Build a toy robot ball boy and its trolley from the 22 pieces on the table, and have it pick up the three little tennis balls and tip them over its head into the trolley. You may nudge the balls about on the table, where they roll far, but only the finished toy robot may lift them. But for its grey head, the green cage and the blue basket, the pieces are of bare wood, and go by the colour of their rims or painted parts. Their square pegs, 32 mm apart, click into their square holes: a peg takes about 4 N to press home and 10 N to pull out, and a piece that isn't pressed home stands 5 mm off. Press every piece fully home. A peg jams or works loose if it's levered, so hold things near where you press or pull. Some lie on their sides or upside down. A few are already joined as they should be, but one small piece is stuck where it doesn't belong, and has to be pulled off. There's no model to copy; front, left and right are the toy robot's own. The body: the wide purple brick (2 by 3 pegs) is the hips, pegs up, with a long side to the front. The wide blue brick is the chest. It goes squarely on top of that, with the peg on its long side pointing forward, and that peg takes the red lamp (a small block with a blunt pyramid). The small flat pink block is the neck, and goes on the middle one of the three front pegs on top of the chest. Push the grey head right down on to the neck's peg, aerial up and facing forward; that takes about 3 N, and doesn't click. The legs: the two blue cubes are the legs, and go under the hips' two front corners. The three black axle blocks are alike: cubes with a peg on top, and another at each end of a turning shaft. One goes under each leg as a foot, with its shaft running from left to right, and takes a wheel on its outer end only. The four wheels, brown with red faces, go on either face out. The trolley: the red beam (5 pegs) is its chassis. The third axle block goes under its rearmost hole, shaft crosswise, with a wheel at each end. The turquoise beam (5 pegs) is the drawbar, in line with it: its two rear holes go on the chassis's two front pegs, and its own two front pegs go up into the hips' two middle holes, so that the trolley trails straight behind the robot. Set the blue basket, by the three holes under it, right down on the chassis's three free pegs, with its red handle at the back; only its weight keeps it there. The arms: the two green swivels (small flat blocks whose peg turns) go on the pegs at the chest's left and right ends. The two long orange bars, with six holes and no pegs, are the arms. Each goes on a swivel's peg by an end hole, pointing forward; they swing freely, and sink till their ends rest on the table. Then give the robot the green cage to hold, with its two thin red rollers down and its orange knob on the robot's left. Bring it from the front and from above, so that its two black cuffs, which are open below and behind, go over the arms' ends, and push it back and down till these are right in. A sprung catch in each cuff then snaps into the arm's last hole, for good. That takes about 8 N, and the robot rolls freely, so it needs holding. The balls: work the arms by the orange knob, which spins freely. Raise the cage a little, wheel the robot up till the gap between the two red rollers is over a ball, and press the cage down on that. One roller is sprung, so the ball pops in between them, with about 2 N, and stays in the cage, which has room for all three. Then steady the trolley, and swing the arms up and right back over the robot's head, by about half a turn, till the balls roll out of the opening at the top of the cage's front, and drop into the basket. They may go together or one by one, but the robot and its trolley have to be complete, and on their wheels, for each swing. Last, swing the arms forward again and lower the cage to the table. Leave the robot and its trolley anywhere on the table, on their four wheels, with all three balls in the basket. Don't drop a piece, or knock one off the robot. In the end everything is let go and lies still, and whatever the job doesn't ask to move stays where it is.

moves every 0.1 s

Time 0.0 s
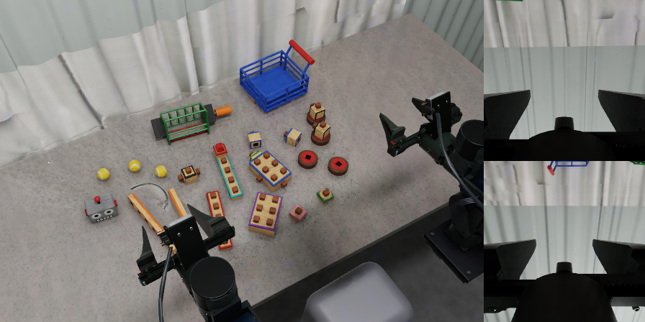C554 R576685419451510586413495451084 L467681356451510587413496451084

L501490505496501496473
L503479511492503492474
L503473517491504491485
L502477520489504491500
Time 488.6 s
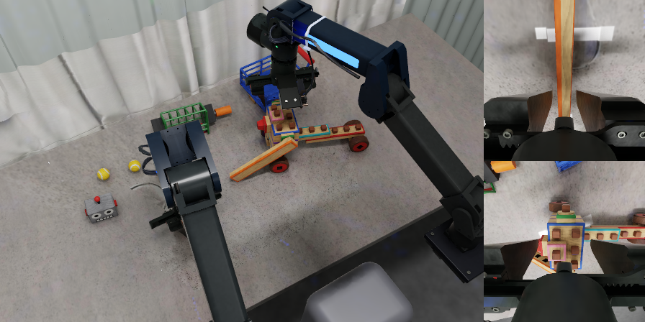C554 R523714458501600501599499510078 L466751384509597478590501544029

L502507500
L502508500
L502508500
L502504501
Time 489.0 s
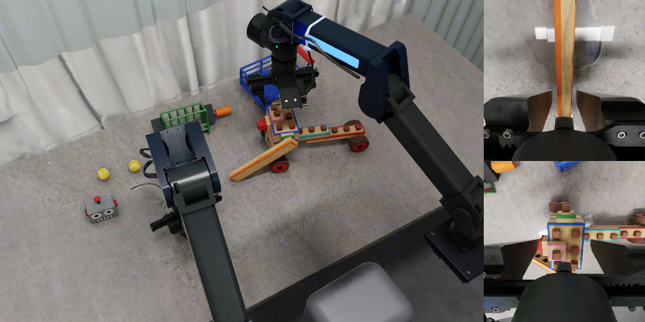C554 R523714458501600501599499510078 L466753383509597478590501544029

L501502501
L501502501500499501471
L501502501500499501471
L501502501500499500484
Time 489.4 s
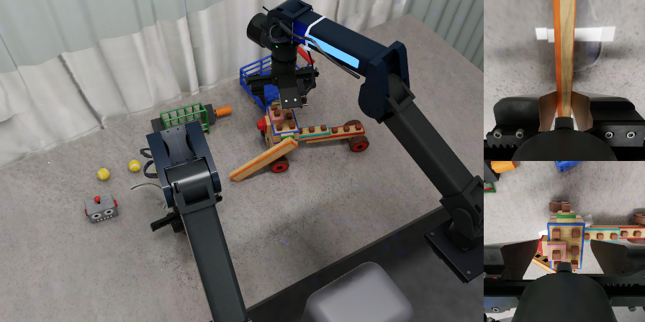C554 R523714458501600501599499510078 L466753383509597478590502544015

L501501501500499500485
L501501501500500500485
L501501501500500500485
hold
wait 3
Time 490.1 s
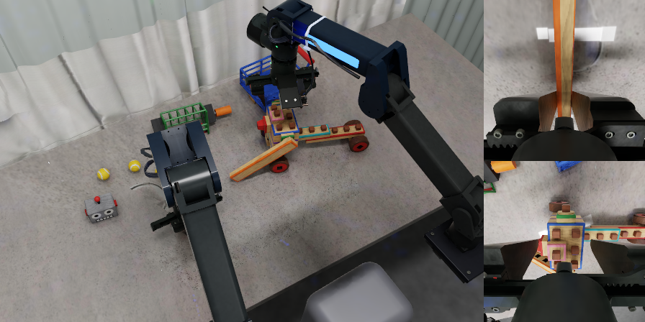C554 R523714458501600501599499510078 L466753383508597477590502544015

R496498496498500502470 L501489501500499499490
R493495493497499504470 L502477501
R492494490496499505483 L507471503500495496490
R493494489496499505500 L511471506501491494490
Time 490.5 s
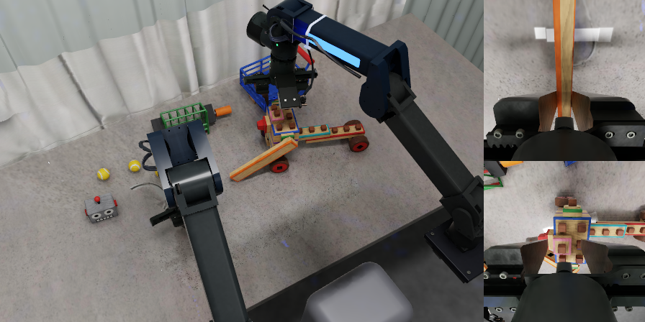C554 R521713455496600497599504511048 L467747385511597479588500547015

R492494490497499506500 L516478508500487491490
R491494490497499506500 L519481510499484489490
R490493491497499506500 L520483512499483488490
R491494490496498506500 L521484511498482487490
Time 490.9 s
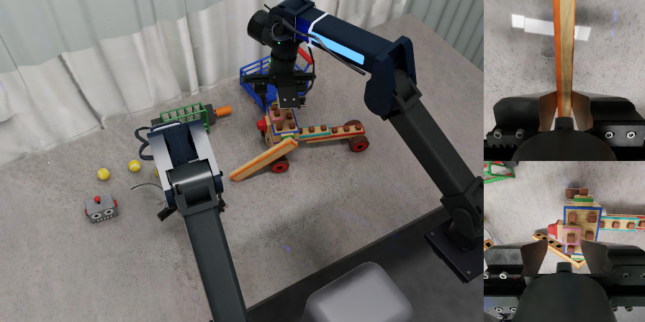C554 R518710451490599492599511512048 L473742389526595483577490563015

R492494489496498505500 L521483511497482487490
R492493489497499505500 L521482512496482486490
R492493489497499506500 L520481512495482486490
R492492490496499506500 L520480512495482486490
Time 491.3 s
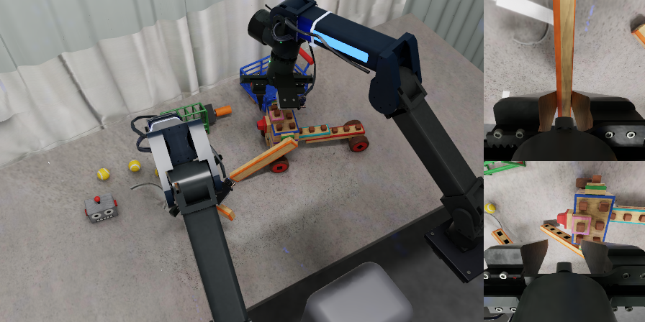C554 R515708447483598487598518513048 L480738394544589488559482578015

R492492491496498506500 L519479513495482486490
R493493489496498506500 L519477514495482485490
R494492488496498506500 L518477513494483485490
R493492489497499506500 L517478513493483484490
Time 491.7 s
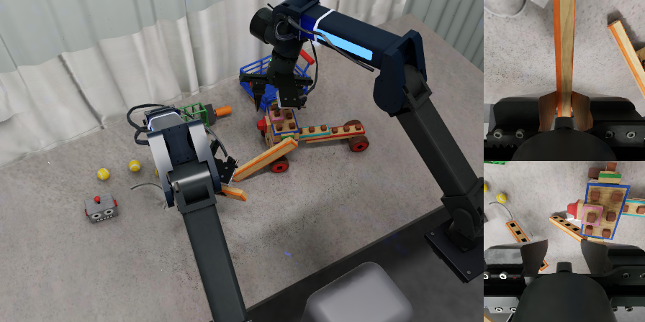C554 R513705443477596481596526514048 L487732399559580494539478590015

R493492489497499506500 L516481514492483484490
R492492489497499506500 L515482514492483484490
R493493490497499506500 L514484514492484484490
R493493490497499505500 L512485515492484484490
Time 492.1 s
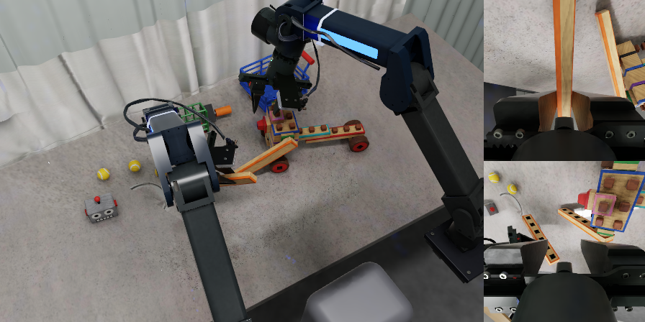C554 R511703438471593477594532514048 L492728404573568500517482597015

R493493490497499505500 L511486515492485484490
R494494490497499505500 L510485516492485483490
R494495491497499505500 L509484516491485483490
R494496492497499504500 L508484516491486483490
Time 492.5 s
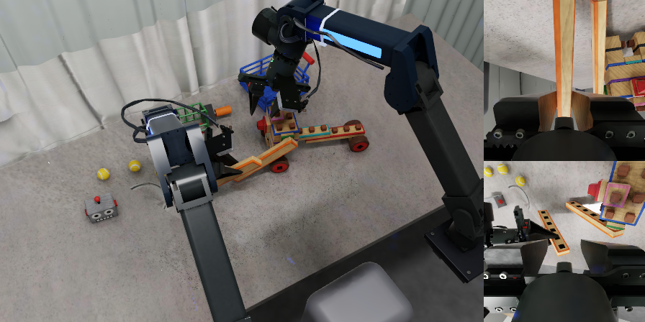C554 R509701435467590473592538514048 L496726410584554507497491600015

R494498492497499504500 L507483516491486482490
R495499493498500503500 L506483516490487482490
R496499496 L503486511494491488490
R496500497499500502500 L502487509494492489490
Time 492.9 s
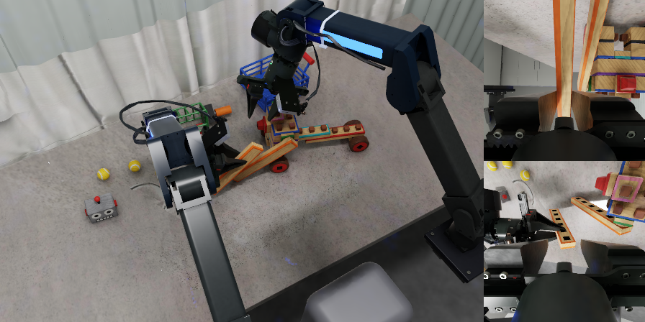C554 R508701432464589471590541514048 L499723414590541514484503599015

R496501497 L501487510495492488490
R496502497 L501487511495492488490
R497501498 L500489507496495491490
R498500499499501502500 L499488507497495492490
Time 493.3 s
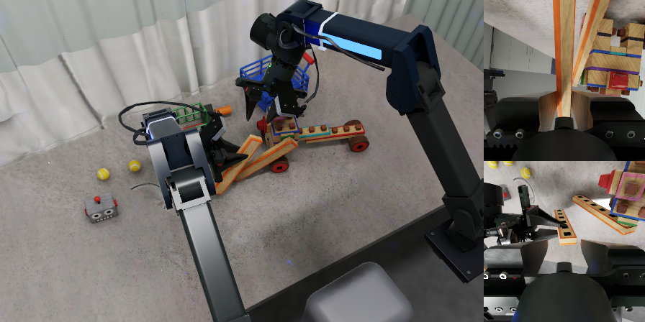C554 R507702431464588470590541514048 L500721416593533517478511597015

R498501499 L499488507496495491490
R497501499 L499488509496494490490
R497502499 L499488508495494489490
R497501499 L499489506497495492490
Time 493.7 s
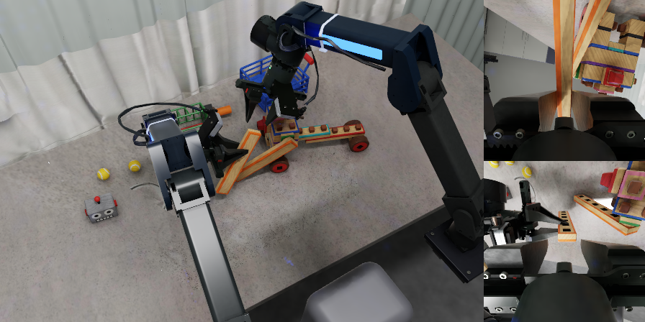C554 R507703430463588470589543514048 L500719419594525521474518595015

R498500499 L499491504499497495490
L498492503501498498490
L498491503
L498492502
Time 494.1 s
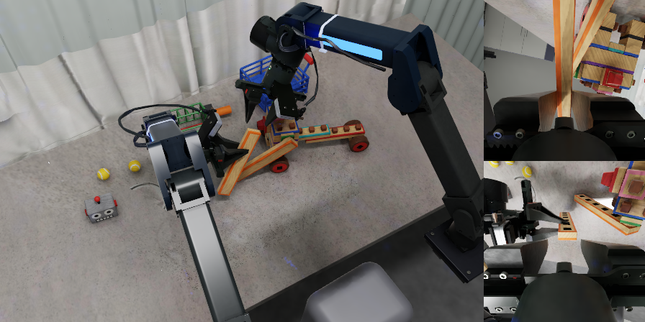C554 R507703430463588470589543513048 L501719419595524521473520594015

L498491503
L498493502
L499496501
L499497501
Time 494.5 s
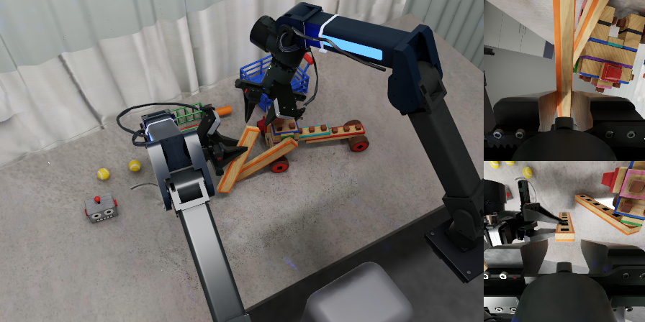C554 R507703430462588470589543513048 L500718419595523523473519594015

hold
hold
hold
hold
R497506499
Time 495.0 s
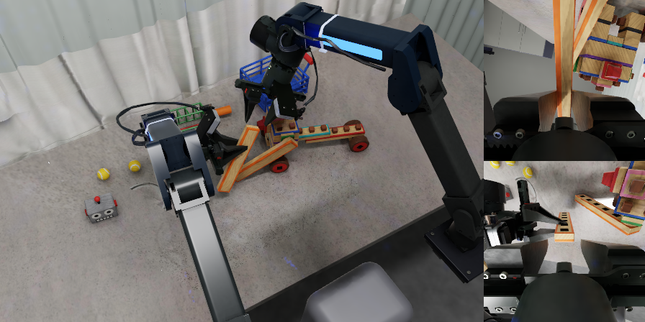C554 R506703430462587470589543513048 L500717419595523523473519594015

R494511497499499500500
R495510497
R496510497
R497510498
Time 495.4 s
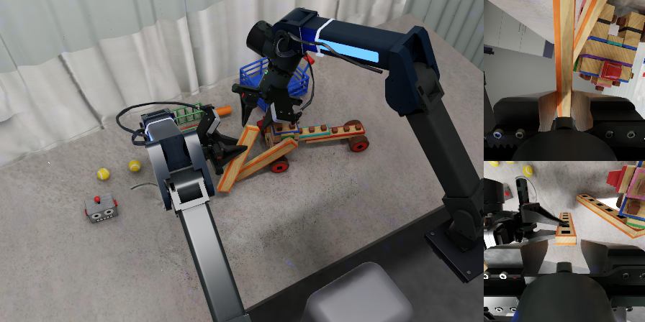C554 R505705429462587469589543513048 L500717420595523523473519594015

R497511498
R497511498
R498507499
R498507498
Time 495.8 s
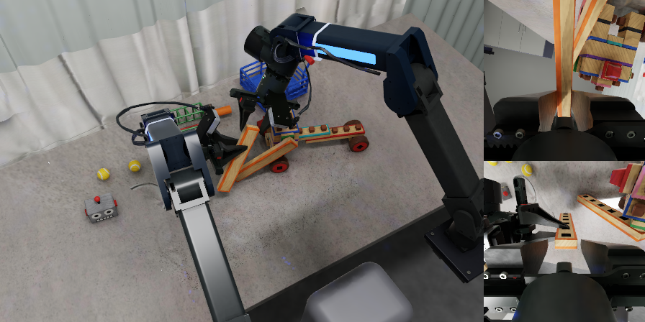C554 R504708428462587469589544513048 L500717420595523523473519594015

R498509498
R498508498
R499506500
R500504501
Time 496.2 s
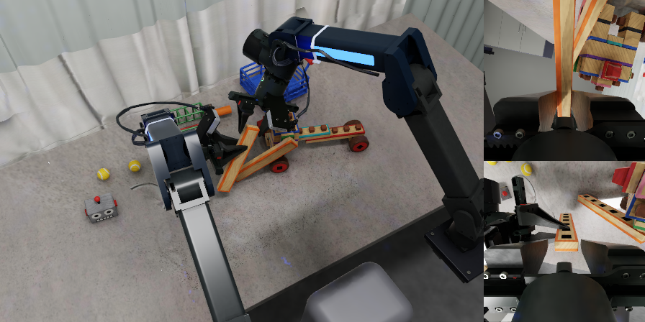C554 R503709427462587469589544513048 L500717420595523523473519594015

R500504501500500499460
R501503500500500499460
R500503500500500500467
R500502500500500500470
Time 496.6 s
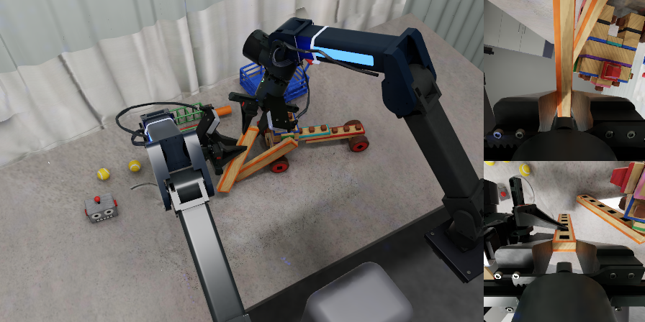C554 R503710428463587469589543513031 L500717419595523523472520594015

R500501500500500500470
R500501499500500500470
hold
hold
L502499500
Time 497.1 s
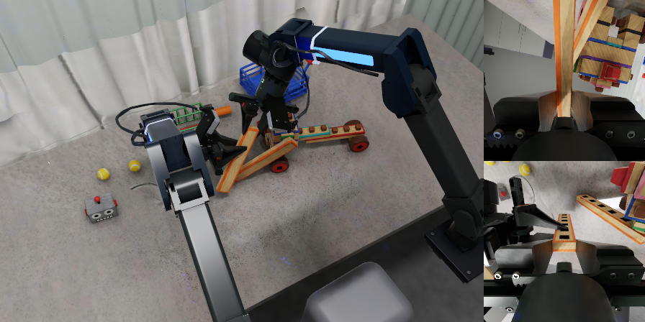C554 R503710428462587469589543513031 L500718419595523523472520594015

L501499500
L501498500
L501498500
L501498500
L501498501
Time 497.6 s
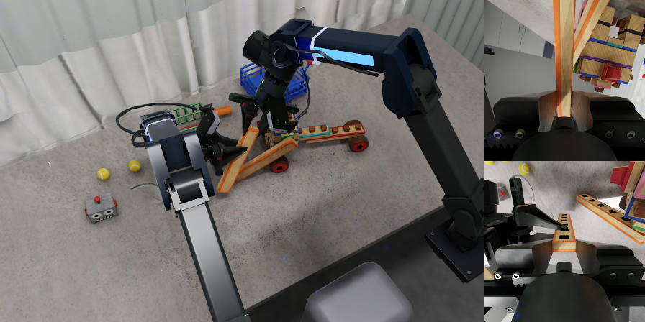C554 R503710427462587469589543513031 L500718419595523523472520594015

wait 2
L501499500500500500515
L501499500500500500515
L500500500500500500513
L497505499
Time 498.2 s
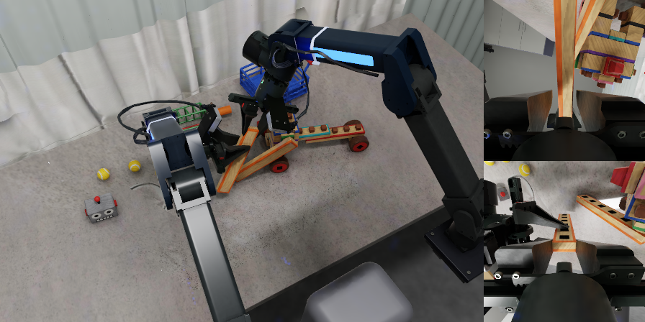C554 R503710427463587469589543513031 L501716420595521523473519594030

L496506498
L497506498
L498505498
L492500497499501502500
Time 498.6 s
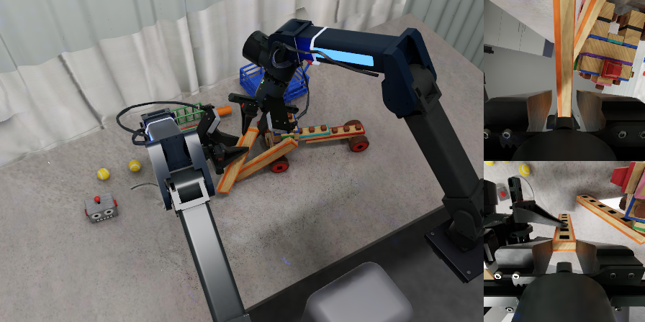C554 R503710427463587469589543513031 L500717420595523523473519594030

L484495495499501503500
L483485494498501506540
L486479494496502509540
R502497501 L493472497495502514535
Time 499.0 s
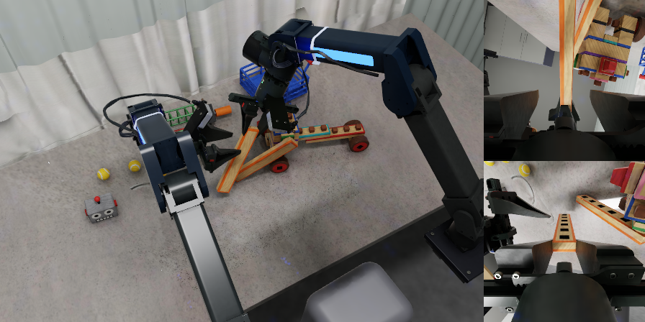C554 R503710428463587469589543513031 L494712418593532520472520594068

R504494502 L495469498493500517516
R513483504500499501490 L499480500492499516506
R520473506501499502490 L503491500491498513500
R522470506 L504498499491498510500
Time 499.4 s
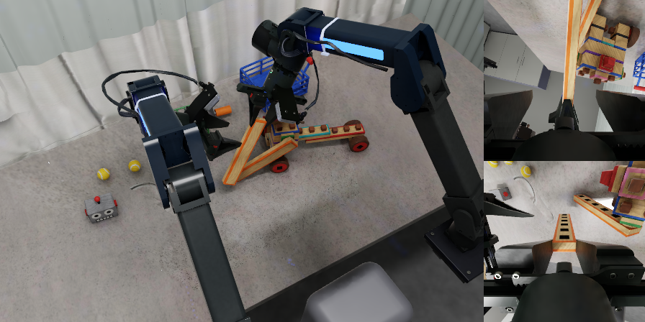C554 R508703430461587470589544513031 L493704417585550517467524591079

R523473504501499501490 L506501500492498510500
R525474501501499501490 L508503501491497510500
R525472501 L510505501491497509500
R526473502502500501490 L510506501491497509500
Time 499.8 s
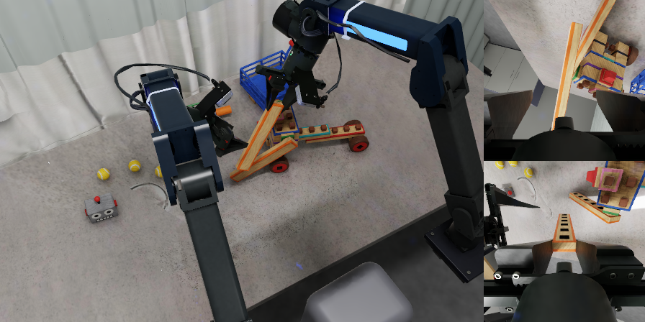C554 R517693432460587472588545513031 L496706417578562512461532586079

R528474501503500501490 L509507502491496510500
R528475501503501501490 L509506502492496510500
R530478503505503500490 L509505503493495510500
R533482504506504499490 L508505503493494510500
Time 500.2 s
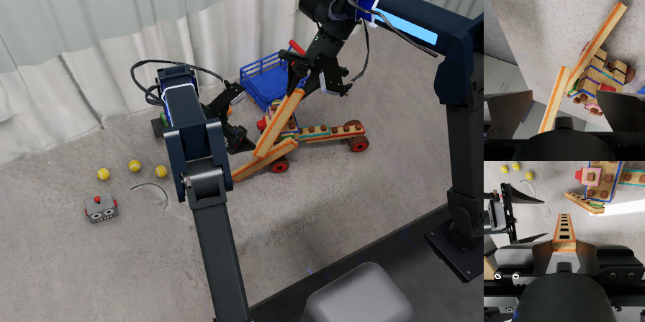C554 R528684433457587477588546512031 L500708417569572508452537580079

R533483506508505499490 L507505504494494510500
R534485506509506498490 L507504504495493510500
R535487505509507498490 L506503505495492510500
R535488505509508498490 L506502506496492510500
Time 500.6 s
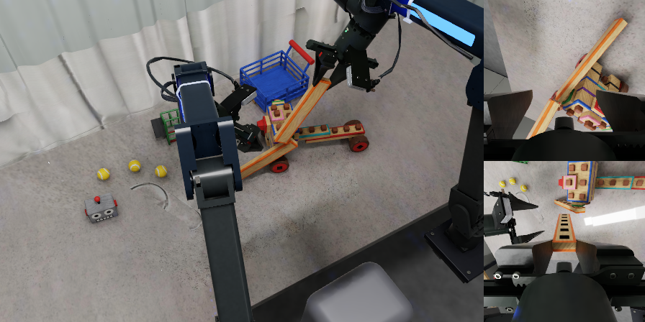C554 R542677434457590489589544508031 L503711417558581506441538572079

R536489504510509497490 L506501506497491510500
R537490503511509497490 L506501506498490510500
R536491502510509497490 L506500508498490510500
R537495503510511497490 L506499509499490510500
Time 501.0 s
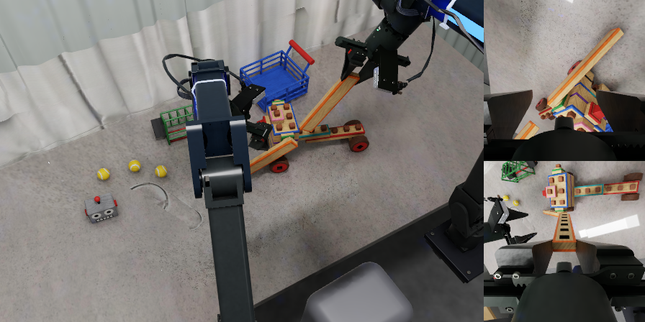C554 R556674434459591504591541503031 L506712418547588506429533562079

R538499503510512497490 L506498509500489510500
R533500504509511497490 L505497509501489509500
R531506507508511496490 L504496510502488509500
R532512510507513496490 L504496510502487509500
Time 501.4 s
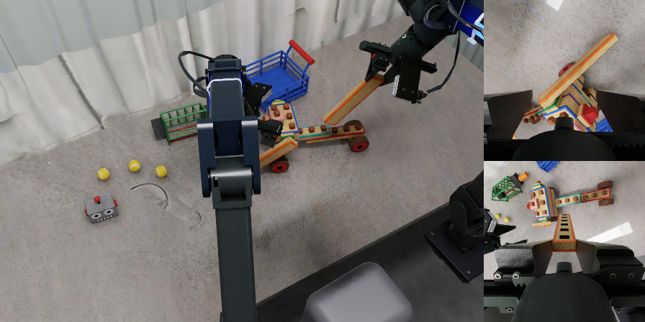C554 R569675435464592517592537493031 L508713420534593510417525550079

R529512511506513496490 L504495510502489508500
R528513511505513497490 L505494510503488507500
R529516511505514497490 L505494510504487507500
R528516511505513496490 L505492511505488507500
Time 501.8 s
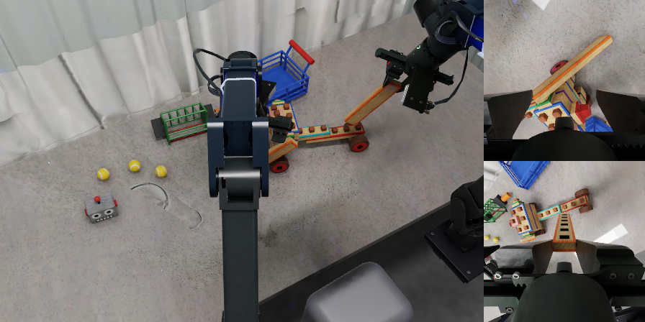C554 R581682437472592526592534479031 L511712422523596515409516538079

R528516510505513496490 L506493512506488506500
R531517509506514496490 L507494512507486506500
R529515507505513496490 L507494513507487506500
R529515506505514496490 L510495514509487505500
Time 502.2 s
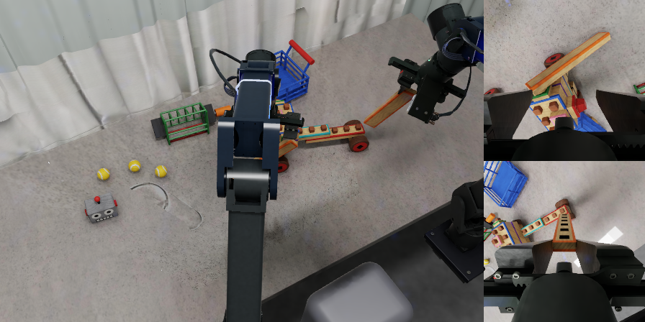C554 R591689438480592533588531465031 L514712424513597522403508525079

R531517505505515496490 L511497515510486504500
R528514504505513496490 L511496515509488503500
R525511503505512497490 L515497516511486503500
R523510502505511497490 L516499515512485502500
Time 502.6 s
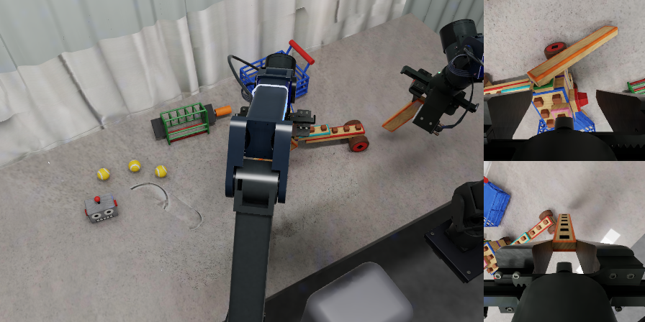C554 R601696437489592538583529452031 L519714427505595531400502509079

R517507502504508497490 L514497513510488501500
R509501504504504498490 L511495515510489500500
R504497504503502499490 L509497515511489501500
R503497503 L511499513510490501500
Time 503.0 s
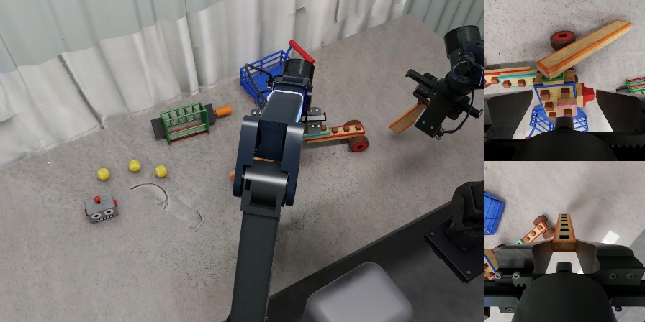C554 R604698437492591540581529449031 L524715431499592540400500497079

R502497503 L508498510507494500500
R502497503 L503499510506495500500
R502497503 L500502510505496500500
R502497502 L502503510505497500500
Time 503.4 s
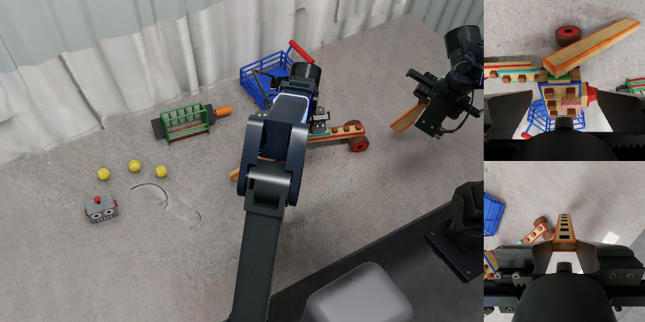C554 R604697437493591540580529448031 L526717433497590543400501491079

R501498502 L503502509505497500500
L504501510505497501500
L503501509504497501500
L502499508504498500500
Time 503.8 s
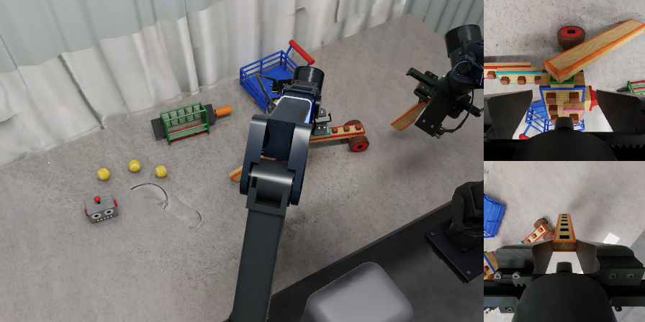C554 R605697438493591541580529448031 L527719434496590544401501489079

L501495508504499500500
L500494507504499500500
L500495506503500501500
L500495506503500501500
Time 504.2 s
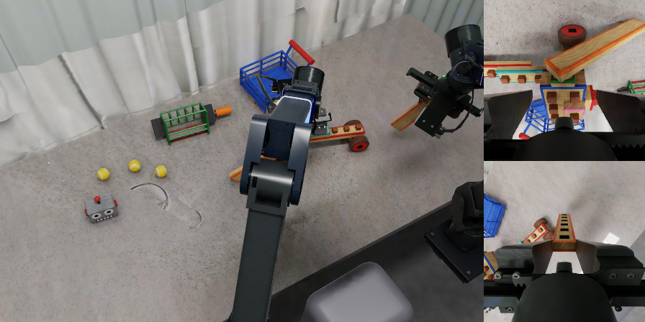C554 R605697438493591541580529448031 L527719434496589545401501488079

L500495506503499500500
L500496505503499500500
L500497503
L500498501
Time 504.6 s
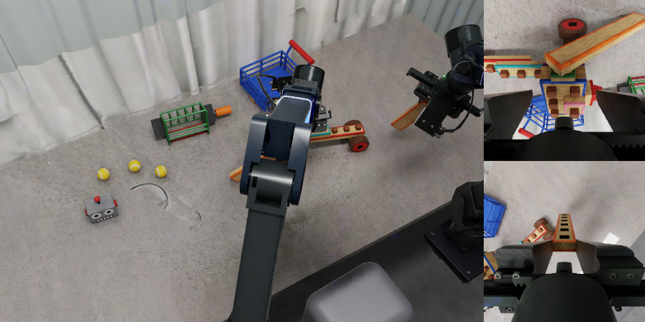C554 R605697438493591541580529448031 L527718435495588547401501488079

hold
hold
L500504503
L500509507
L500514509
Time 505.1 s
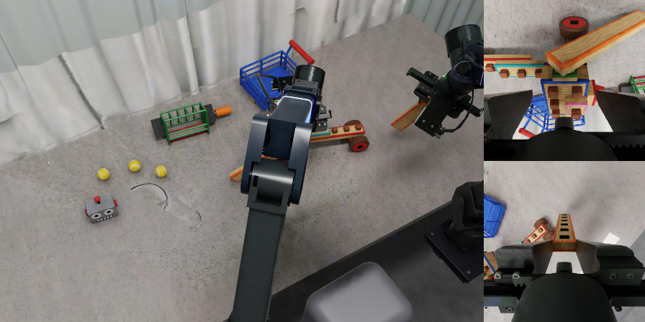C554 R605697438493591541580529448031 L527720437495588547401501488079

L499515507
L498509505
L498507506
L498507506
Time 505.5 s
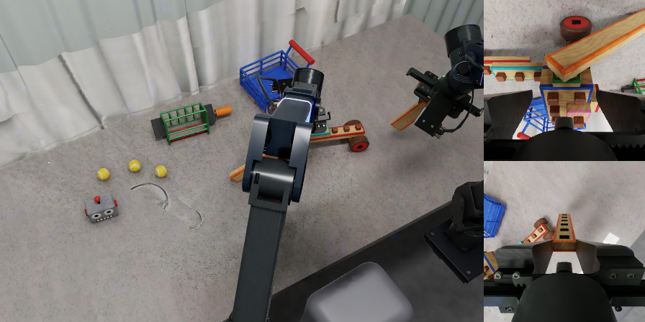C554 R605697438493591541580529448031 L527723439495588547401501488079

L497509505
L497508504
L498507504
L499507505
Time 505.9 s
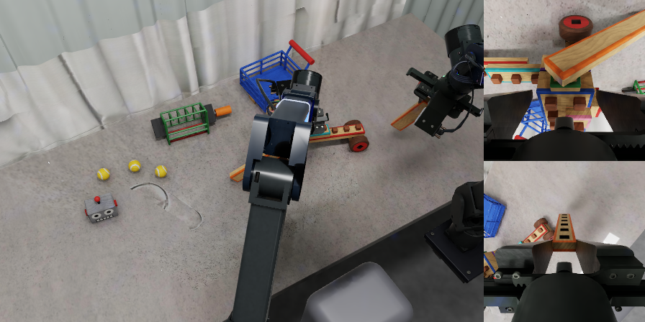C554 R605697438493591541580529448031 L527726440495588547401501487079

L499507504
L499505502
L499503501
L499502501500501500460
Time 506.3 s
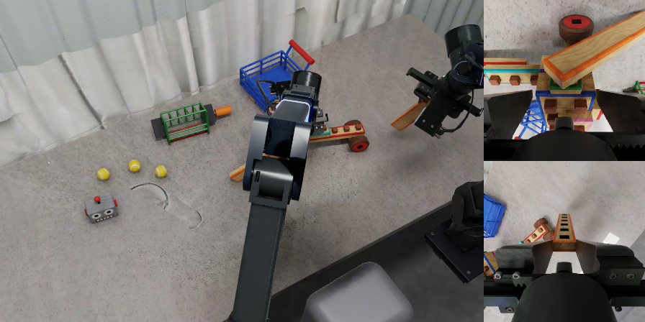C554 R605697438493591541580529448031 L527727441495588547401501487072

L499502501500501500460
L499501500499500500460
L500502500499500499460
L500501500500500499460
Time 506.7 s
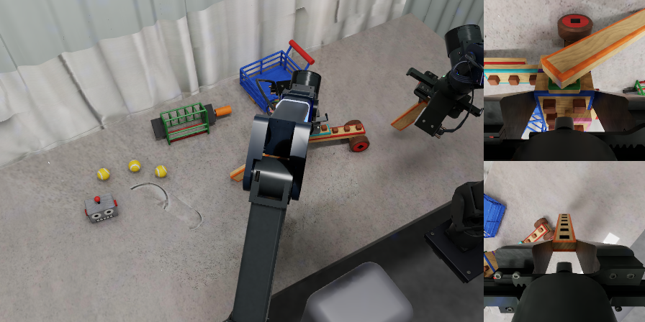C554 R605697438493591541580529448031 L527727441495588547401501487063

L500501500500500500460
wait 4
R493498510501505506490
R487496520503510512490
R482495527504513516490
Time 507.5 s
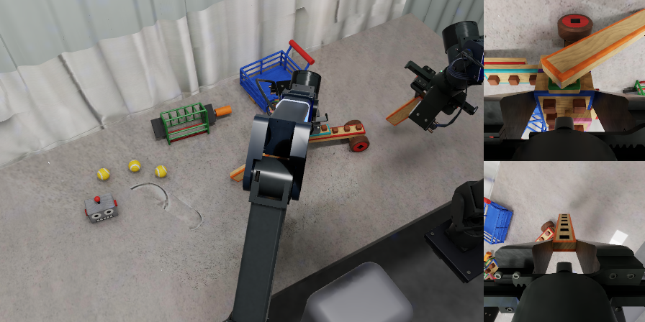C554 R602697442489589543573536443031 L527727441495588547401501487063

R480495528503514517490
R480495527502514518490
R480494526502513519490
R480494526501513519490
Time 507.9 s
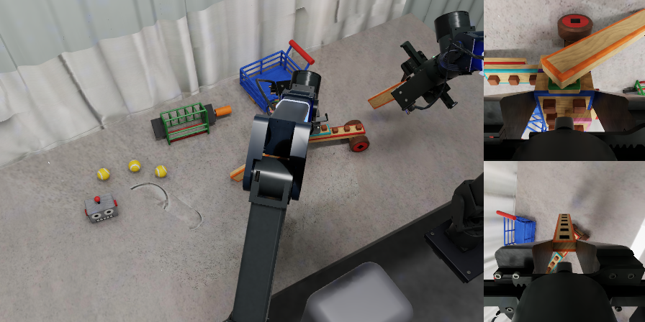C554 R595696451479585548553551432031 L527727441495588547401501487063

R479495526501513519490
R479495526500512520490
R479495525500512520490
R478494525499511520490
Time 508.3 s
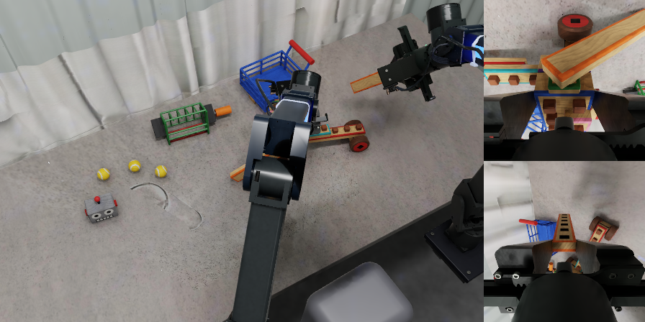C554 R588696460469580552529560425031 L527727441495588547401501487063

R477495524498511520490
R477495524498510521490
R478495523497510521490
R478495522496509521490
